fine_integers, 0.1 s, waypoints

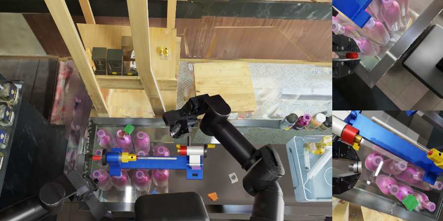R 475 -41 81, -16 32 -93, 90 43 -1, 25. L 221 292 85, 8 2 -100, -65 76 -4, 13. Camera 52 12 1342, 39 -1 -92, 2 -100 2
47505,-4088,8136,-15056,-23768,-2744,2478,22096,29220,8526,-10634,28659,-120,1334

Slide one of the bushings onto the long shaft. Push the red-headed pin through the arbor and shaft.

45022,-5130,11636,-15464,-23261,-2961,0,24130,27254,14526,-11510,29629,-1874,0
